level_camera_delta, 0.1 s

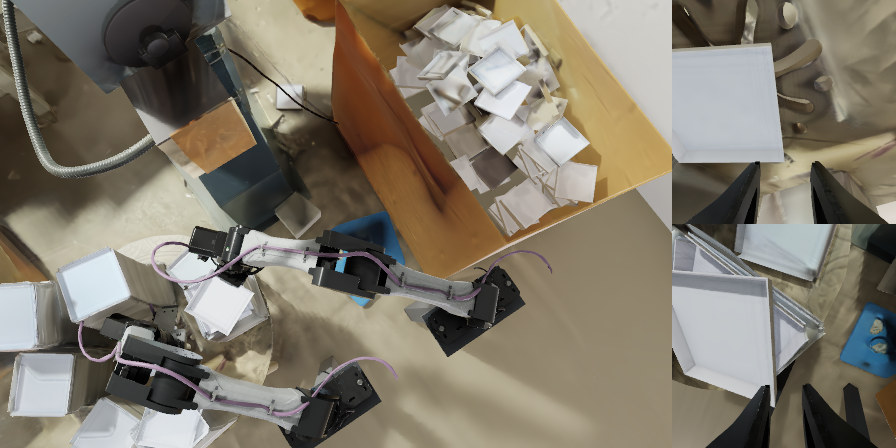R -237 1141 98, -23 95 -19, 43 27 86, 18. L -411 1246 -88, -2 98 -20, 99 4 10, 30. Camera 1319, 0 98 19, 100 0 0

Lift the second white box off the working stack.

R500500500500500500499 L491472492501496502499
